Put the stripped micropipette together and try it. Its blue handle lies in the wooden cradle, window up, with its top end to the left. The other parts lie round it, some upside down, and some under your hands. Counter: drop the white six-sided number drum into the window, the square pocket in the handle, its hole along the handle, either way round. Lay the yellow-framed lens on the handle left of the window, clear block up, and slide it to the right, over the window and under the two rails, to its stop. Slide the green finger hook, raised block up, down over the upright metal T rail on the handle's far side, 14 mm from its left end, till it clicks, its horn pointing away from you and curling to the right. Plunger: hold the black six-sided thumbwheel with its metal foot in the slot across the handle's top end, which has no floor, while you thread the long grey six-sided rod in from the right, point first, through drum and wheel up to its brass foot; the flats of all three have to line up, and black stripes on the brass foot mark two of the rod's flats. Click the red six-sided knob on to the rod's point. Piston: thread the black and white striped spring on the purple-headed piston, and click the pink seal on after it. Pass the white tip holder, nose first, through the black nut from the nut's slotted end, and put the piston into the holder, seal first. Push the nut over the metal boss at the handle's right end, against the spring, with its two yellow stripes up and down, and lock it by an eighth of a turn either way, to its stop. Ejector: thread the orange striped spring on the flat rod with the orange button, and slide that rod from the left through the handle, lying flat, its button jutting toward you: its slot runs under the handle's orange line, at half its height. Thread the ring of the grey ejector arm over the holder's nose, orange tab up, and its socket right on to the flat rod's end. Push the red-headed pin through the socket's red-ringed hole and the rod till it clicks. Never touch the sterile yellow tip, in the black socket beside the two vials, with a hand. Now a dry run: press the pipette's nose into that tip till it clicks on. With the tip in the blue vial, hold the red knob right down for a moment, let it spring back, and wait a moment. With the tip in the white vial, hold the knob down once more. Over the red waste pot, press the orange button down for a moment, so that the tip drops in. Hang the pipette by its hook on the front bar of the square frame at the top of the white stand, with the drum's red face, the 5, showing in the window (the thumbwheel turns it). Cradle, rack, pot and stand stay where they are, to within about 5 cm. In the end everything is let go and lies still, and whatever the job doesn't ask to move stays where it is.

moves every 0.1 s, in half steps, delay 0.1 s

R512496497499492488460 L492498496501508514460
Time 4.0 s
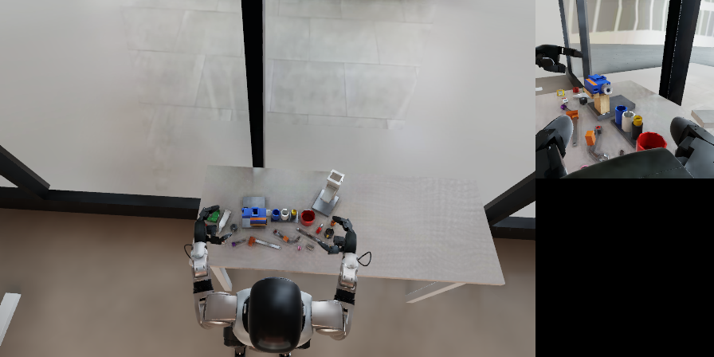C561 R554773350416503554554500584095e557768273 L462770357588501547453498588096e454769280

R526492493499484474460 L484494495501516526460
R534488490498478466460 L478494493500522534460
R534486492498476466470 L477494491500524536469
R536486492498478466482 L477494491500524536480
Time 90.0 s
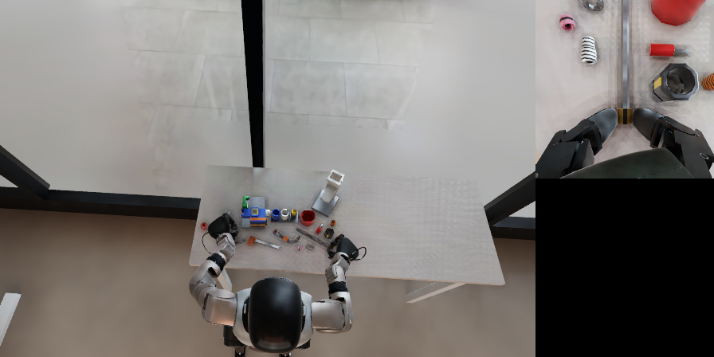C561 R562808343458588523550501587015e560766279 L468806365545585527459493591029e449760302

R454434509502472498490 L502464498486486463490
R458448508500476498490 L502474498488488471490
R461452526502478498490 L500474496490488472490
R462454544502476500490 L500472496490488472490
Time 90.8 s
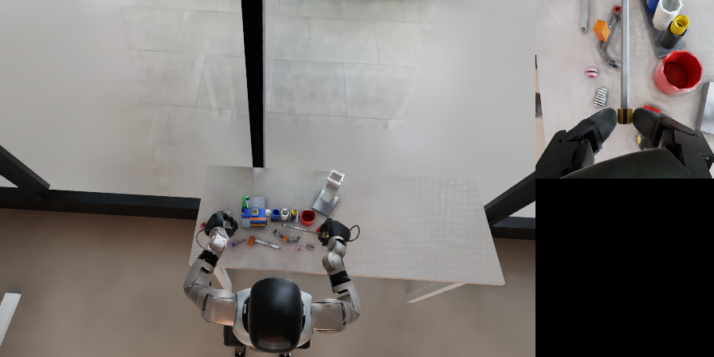C561 R551792353453587512524500597015e564762287 L469796364566571525449517584029e446758301

R479484555498476500490 L500472496490488470490
R477482563498476500490 L500470496488488469490
R483484555500478502490 L502474496490490472490
R485492547498482502490 L502470496490488470490
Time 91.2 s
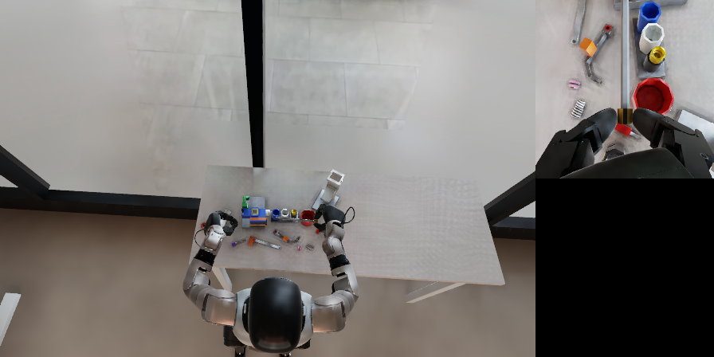C561 R547787365452587504508500600015e562757300 L469791364575560526447533578029e445758301

R482494543498482502490 L504462496490486466490
R488494531500488502490 L506458496486484459490
R493498512500494502490 L508458496486484457490
R496496506 L510458495486484459490
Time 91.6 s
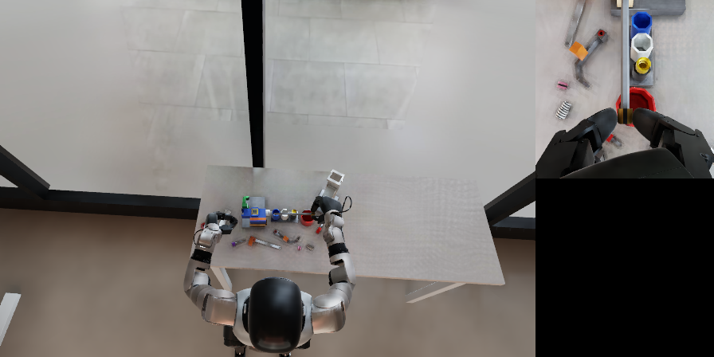C561 R545787370451587499501502600015e560754306 L469786364582549529447546571029e445758302

R494492506 L510458495486484459490
R494490506 L514458497488486459490
R494488508 L514458501488486457490
R496490506 L517466509488486459490
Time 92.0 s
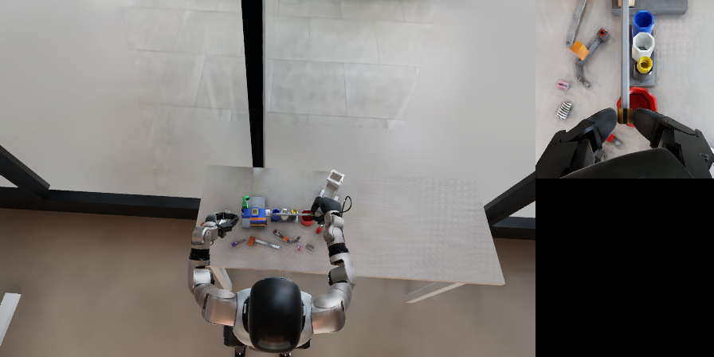C561 R545787370450587499501502600015e560754306 L471778364589529536454565561029e449759304

R498494504 L519472515486486459490
L515486521486486461490e503488518
L511496521488488467490e493486512
L511500519492490470490
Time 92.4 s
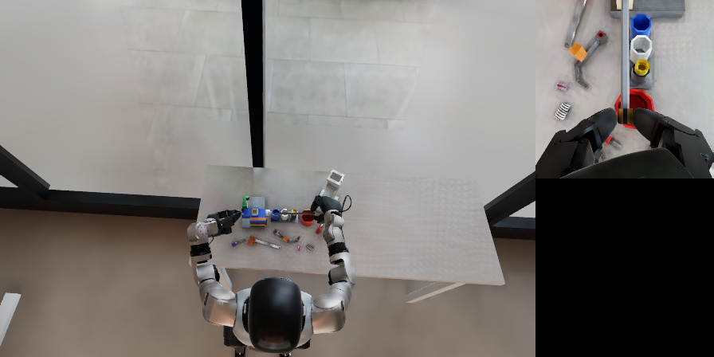C561 R545787371450587499500501600015e560753306 L472776367590515542463577552029e452758307

L515498513497496480490
L509500510497496482490
L509502510497496482490
L507504510497496480490
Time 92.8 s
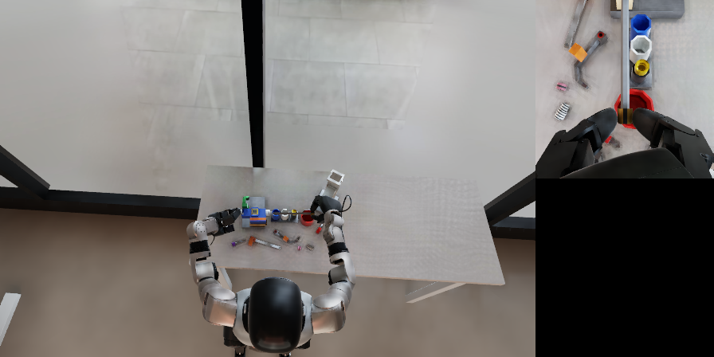C561 R545787371450587499500501600015e560753306 L473778369588507547470584546029e451757309

L507506512497496478490
L507504510497496482490
L502500506499496490490
L502494504
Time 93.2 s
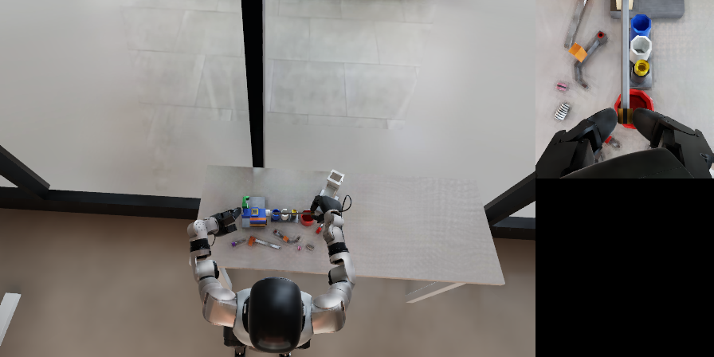C561 R545787371450587499500501600015e560753306 L473779371587501549476587542029e451756309

L504492504e492496498
L504494502e490496499
L506492500
L504496500
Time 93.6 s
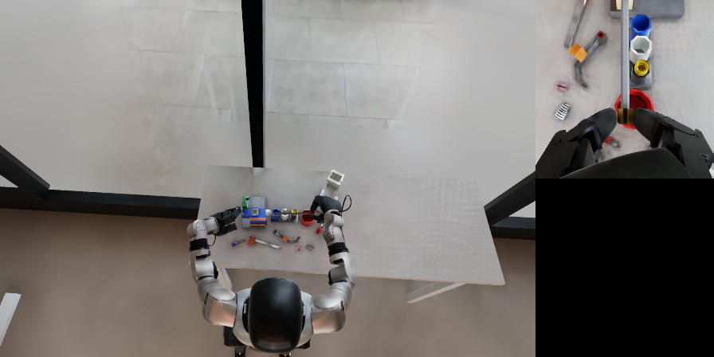C561 R545787371450587499500501600015e560753306 L473779371587499549476587543029e450756309

hold
hold
hold
hold
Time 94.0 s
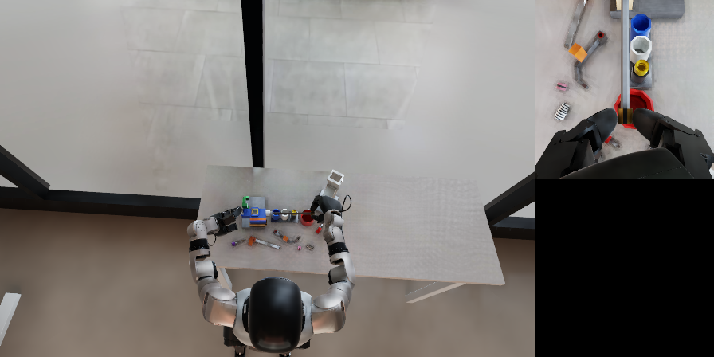C561 R545787371450587499500501600015e560753306 L474779371587498549477587543029e450756309

hold
L500504498498502500490
L500508496498504498490
L500512498
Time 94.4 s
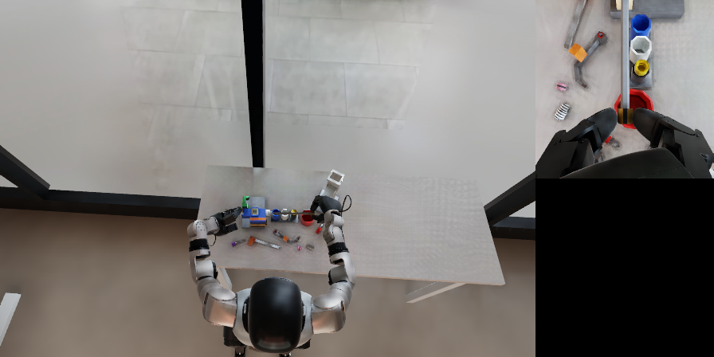C561 R545787371450587499500501600015e560753306 L474779371588498548478588543029e450755309

L500514500
L500510502
L500504502
L502502502
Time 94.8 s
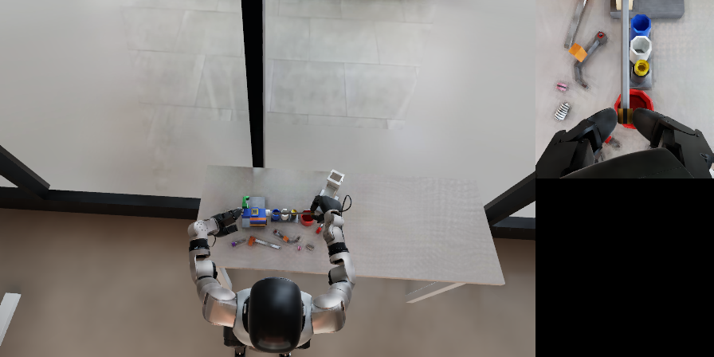C561 R545787371450587499500501600015e560753306 L474781371588498548479588543029e450755309

L504500502
L504504502
L504508502
L502512502
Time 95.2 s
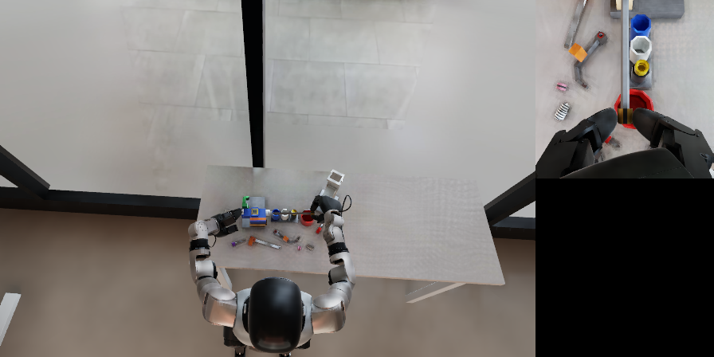C561 R545787371450587499500501600015e560753306 L474781371588498548479588543029e450755309

L500514500
L500516500
L500516500500500496490
L500512500
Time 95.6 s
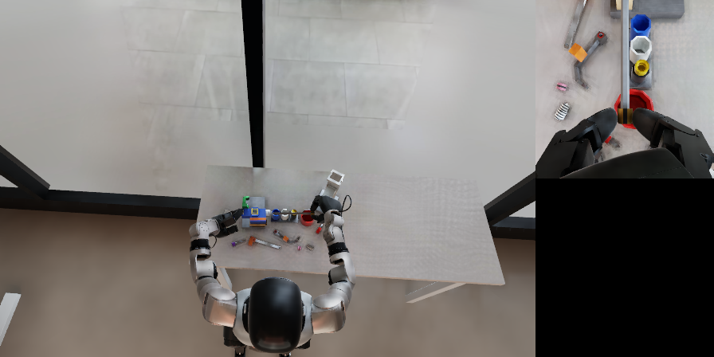C561 R545787371450587499500501600015e560753306 L474783371588497548480588543029e450755309

L500506500
hold
hold
hold
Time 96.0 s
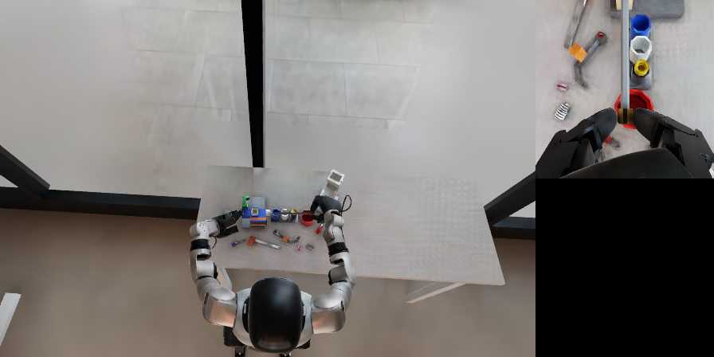C561 R545787371450587499500501600015e560753306 L474784371588496548481588543029e450755310

hold
hold
hold
hold
L500508500
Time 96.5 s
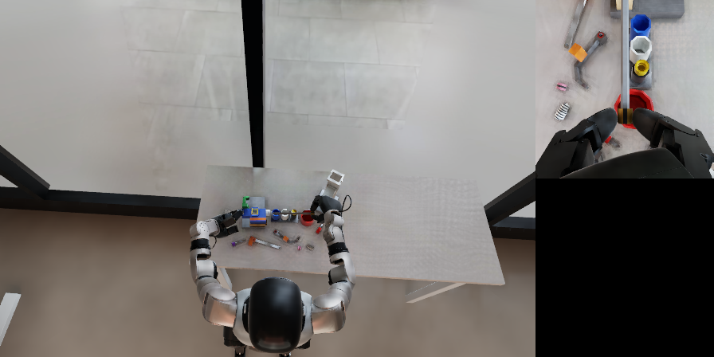C561 R545787371450587499500501600015e560753306 L474784371588496548481588543029e450755310

L500512500500500498490
L500514500500500494490
L500516498498500492490
L500514498498500492490
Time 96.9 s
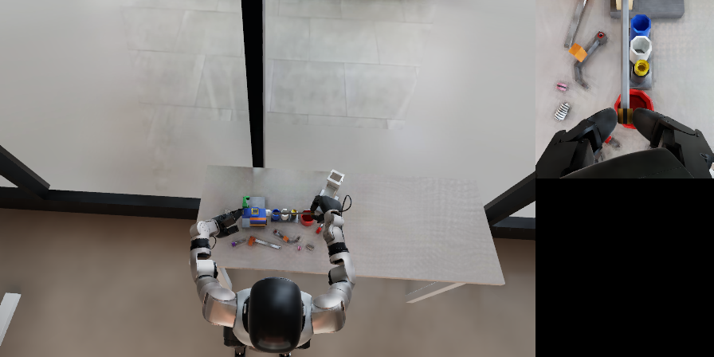C561 R545787371450587499500501600015e560753306 L474784371587492548484588544029e450755310

L500512498498500492490
L500508498
hold
hold
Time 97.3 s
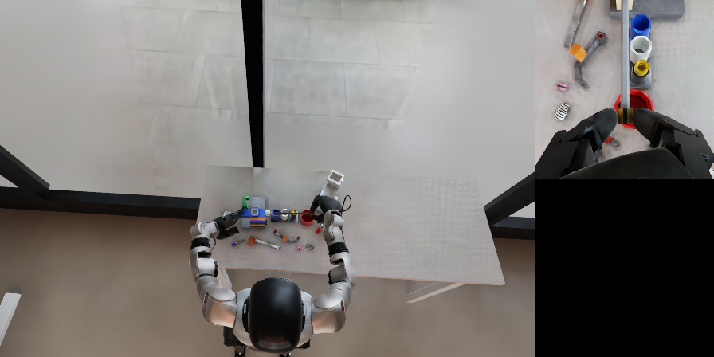C561 R545787371450587499500501600015e560753306 L474787371587491548486590542029e451754311

hold
R496500502502498498490
R494498504
R492500502
R490502501
R490504499
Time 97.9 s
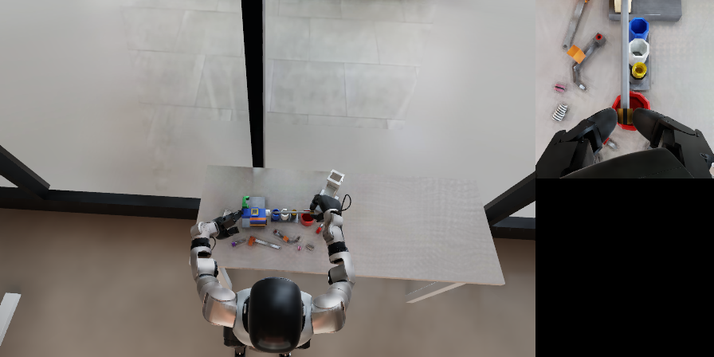C561 R544786371450587500500500600015e560753307 L474787371587491548486590542029e451754311

R490504499
R490502499
R492504498
R492504498
